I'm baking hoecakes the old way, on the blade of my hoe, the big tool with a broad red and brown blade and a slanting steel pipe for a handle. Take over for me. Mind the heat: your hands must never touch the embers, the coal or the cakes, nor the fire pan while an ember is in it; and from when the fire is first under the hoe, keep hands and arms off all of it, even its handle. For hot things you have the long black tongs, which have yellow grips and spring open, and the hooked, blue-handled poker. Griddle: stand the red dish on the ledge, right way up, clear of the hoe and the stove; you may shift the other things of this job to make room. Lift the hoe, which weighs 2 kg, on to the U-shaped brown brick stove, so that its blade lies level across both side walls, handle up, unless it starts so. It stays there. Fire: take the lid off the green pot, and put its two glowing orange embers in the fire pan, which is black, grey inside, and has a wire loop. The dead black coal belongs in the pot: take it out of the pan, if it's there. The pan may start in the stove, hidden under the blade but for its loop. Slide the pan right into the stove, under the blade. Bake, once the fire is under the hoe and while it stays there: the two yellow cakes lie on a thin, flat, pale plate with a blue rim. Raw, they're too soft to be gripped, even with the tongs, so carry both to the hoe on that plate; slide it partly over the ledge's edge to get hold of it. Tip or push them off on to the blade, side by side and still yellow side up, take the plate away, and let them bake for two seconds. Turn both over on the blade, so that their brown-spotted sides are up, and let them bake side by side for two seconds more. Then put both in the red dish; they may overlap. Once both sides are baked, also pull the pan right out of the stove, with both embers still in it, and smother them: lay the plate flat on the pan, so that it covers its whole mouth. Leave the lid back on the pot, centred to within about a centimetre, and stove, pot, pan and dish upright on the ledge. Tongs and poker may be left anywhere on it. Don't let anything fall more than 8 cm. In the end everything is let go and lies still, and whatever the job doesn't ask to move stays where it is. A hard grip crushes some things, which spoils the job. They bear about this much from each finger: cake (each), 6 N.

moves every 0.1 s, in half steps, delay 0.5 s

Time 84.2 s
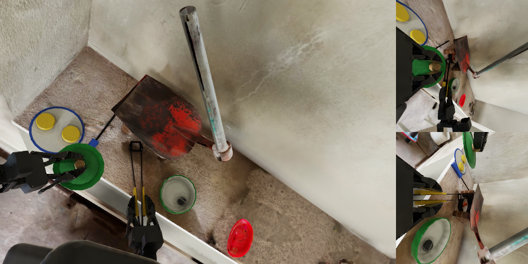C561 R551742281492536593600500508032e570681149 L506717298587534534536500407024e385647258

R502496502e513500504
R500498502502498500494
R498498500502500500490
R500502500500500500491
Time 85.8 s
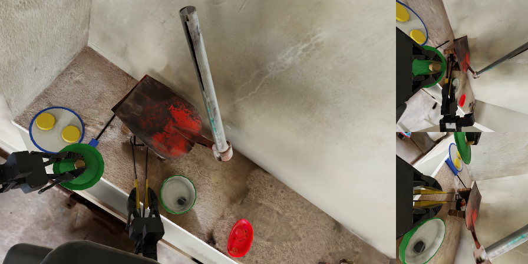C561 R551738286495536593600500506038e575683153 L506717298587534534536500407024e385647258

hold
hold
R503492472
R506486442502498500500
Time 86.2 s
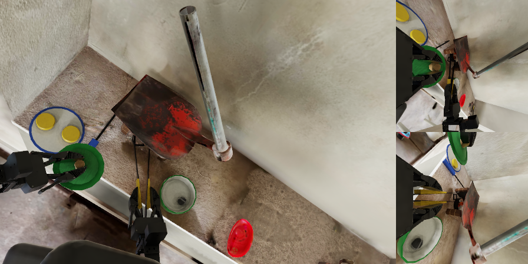C561 R552735286495536593600500505038e577682151 L506717298587534534536500407024e385647258

R505492446
R510496445500494500500
R513492437502490500500
R515498425502488500500
R511502449500492500500
R515508448500486500495
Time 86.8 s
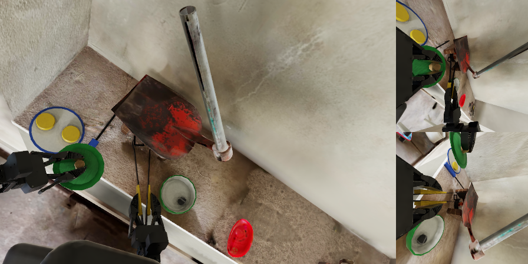C561 R552733279494536593600501506038e580677147 L506717298587534534536500407024e385647258

R519502438504478503505
R527512427502476500500
R527512427504476501500
R527512426504474501500
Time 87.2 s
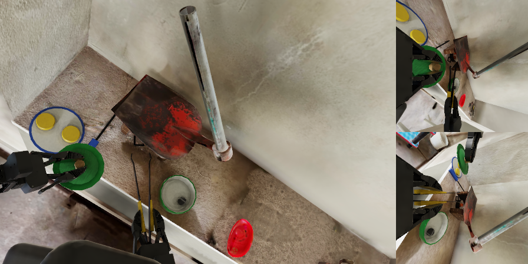C561 R554731268488533593599501513038e586667142 L506717298587534534536500407024e385647258

R526512433502476500500
R526510433504474503505
R524508431506472503500
R522512445502478500500
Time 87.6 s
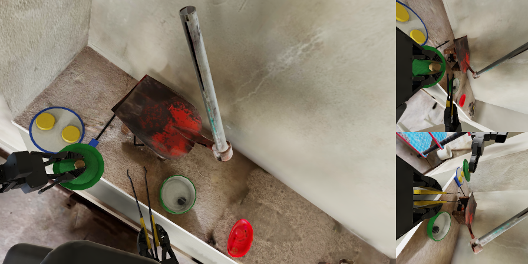C561 R557730256473530592596502528036e594659141 L506717298587534534536500407024e385647258

R527506448502476500500
R535496441506470501500
R530502456504478499500
R539492474500484498504 L523502494500504500490
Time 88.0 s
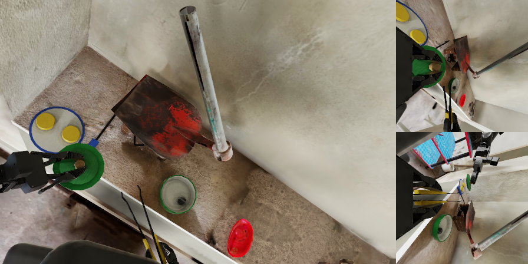C561 R561731242455525586589503546035e603654143 L506717298587534534536500407024e385647258

R552474479500484500500 L547504488500508500490
R563470478500484498500e542470530 L557502488500508500490
R558470492499492496500e536464525 L563504490500508500490
R557468510 L569504488500508498490
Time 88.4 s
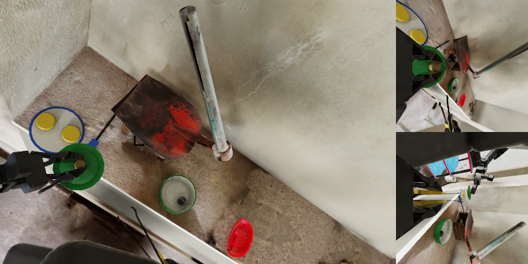C561 R566731231439521577579502562034e610652148 L506717298587534534536500407024e386648258

R554462517498500498500 L573504486502508498490
R535476510 L548504492
R530478513496504497500 L548504494
R537472523495508495500 L560508494500502500490
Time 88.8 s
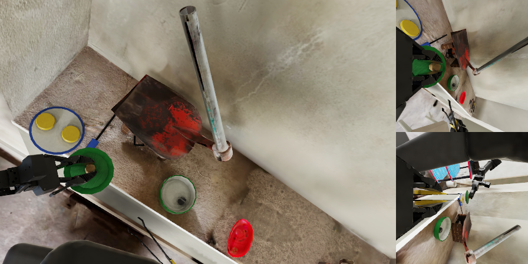C561 R577726228432521570572502570032e617647153 L515718295589535530532499405024e390651263

R544466530497508495500 L574506484500506500490
R528476517 L548506492
R525478519496504497500 L548506494
R534474528494508497500 L562512496
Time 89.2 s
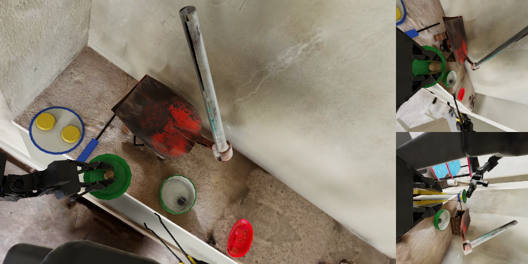C561 R587719231433523570573501569032e624639159 L527719292590534526528500404024e397657269

R539464535497510495500 L575510489
R525476519498506498500 L548508494
R525476521498506498500 L547508496500496500490
R534474528497510495500 L559514498500494500490
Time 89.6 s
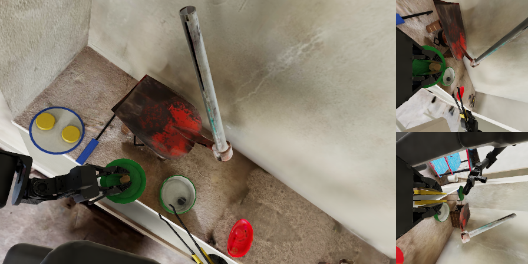C561 R594714236437526573576501565032e626632161 L539720290591535524526500403024e406663275

R538464537499510496500 L575512489498496498490
R525474522498506498500 L547512496
R521480520498504498500 L547510496500496500490
R525480521496506497500 L561514498500494500490
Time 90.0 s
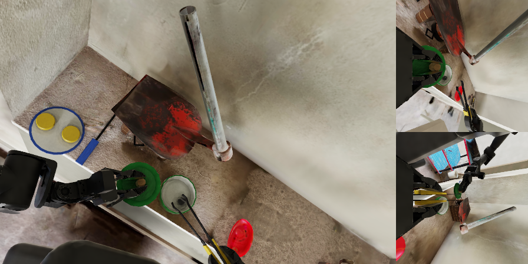C561 R600709241442530576580501560032e625625159 L550722289591535525526500403024e416668279

R530474527499508496500 L575512491500494500490
R519482518 L547512496
R507492505 L547510496500496500490
L561514498500494500490
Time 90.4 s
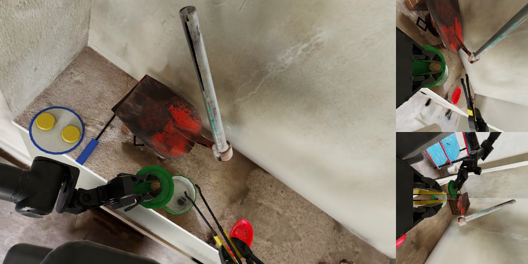C561 R606704247447532579583501556032e624621157 L562724288590534527529500404024e427674280

L575514491500494500490
L545512496
L525530498
L518550503
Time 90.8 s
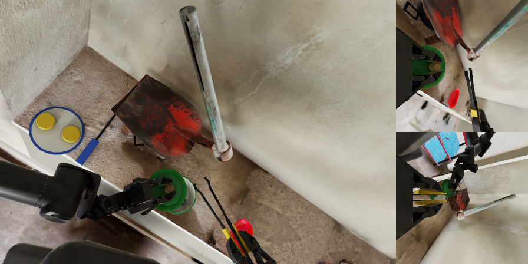C561 R610700251451534580585500552032e623618156 L574727287589534531532500405024e439679280

L513550498
L505542497
L500522498498498500527
L501508496498498500527
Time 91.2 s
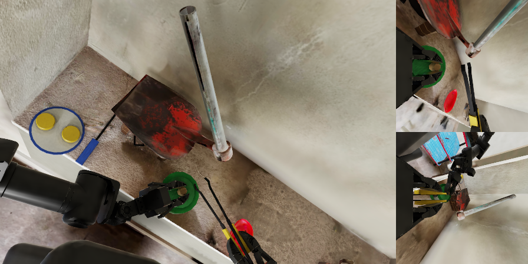C561 R611700251451534580585500552032e623618156 L585729286588534533535501406024e450682277

L500502498500500500522
L500502500500500500509
hold
hold
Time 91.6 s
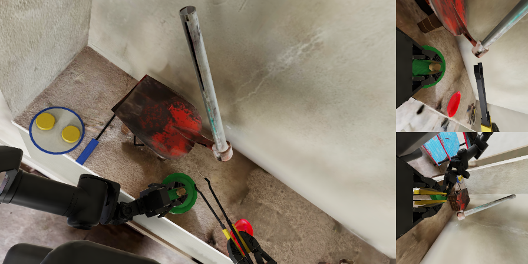C561 R611700251451534580585500552032e623618156 L587738286588534534536500407026e453685274

hold
hold
hold
hold
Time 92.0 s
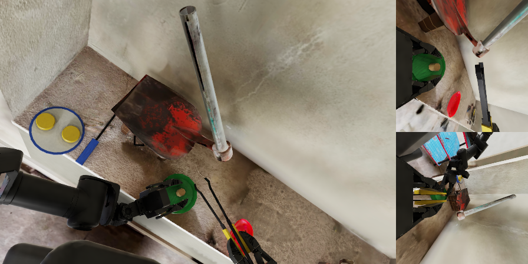C561 R611700251451534580585500552032e623618156 L587738286588534534536500407050e453686274

L496478497
L495460495
L494454499
L496472501
L495478503
L493480503
L495476503
L496480501
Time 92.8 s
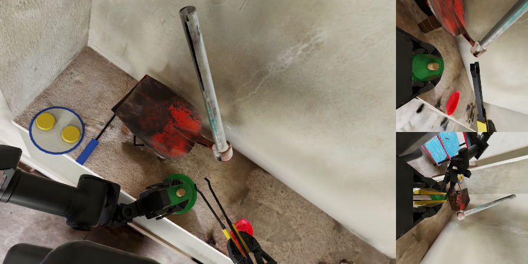C561 R611700251451534580585500552032e623618156 L586734285588534534536500407050e452684275

L498482502e492500499
L496484501e490502498
L496484499
L496486499
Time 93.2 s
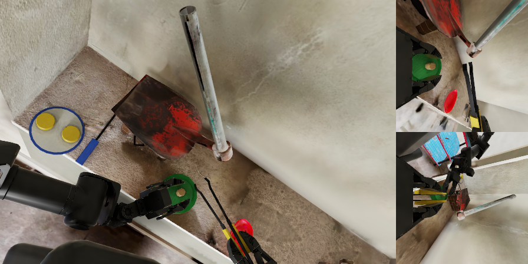C561 R611700251451534580585500552032e623618156 L585729285588534534536500407050e450683277

L498492502
L499496504
L499498504
L499498504
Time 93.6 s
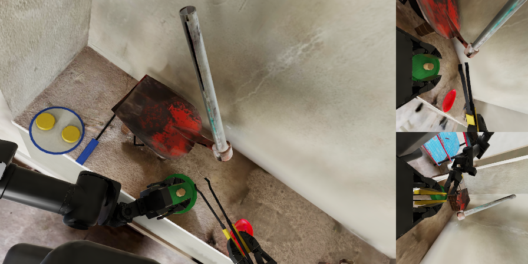C561 R611700251451534580585500552032e623618156 L585726285588534534536500407050e449683277

L499498504
hold
hold
hold
